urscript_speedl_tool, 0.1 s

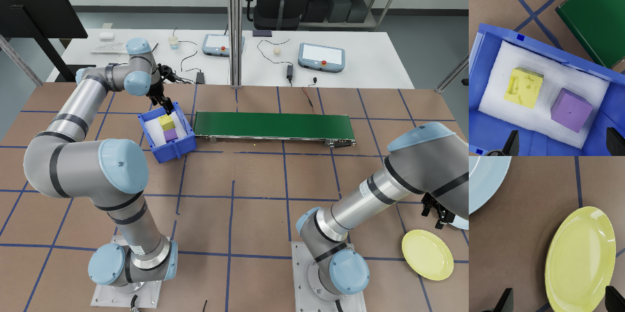R 770 960 274, -13 76 -63, -16 -65 -75, 88. L -320 803 729, 0 100 1, 77 0 -64, 88. Camera 1028, -1 85 52, 100 1 0

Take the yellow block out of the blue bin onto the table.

speedl(in_tool([0.000, 0.000, 0.000, 0.00, 0.00, 0.00]), a=5) # right
rq_move(0) # right
speedl(in_tool([0.002, -0.096, 0.137, -0.01, 0.00, 0.51]), a=5) # left
rq_move(0) # left
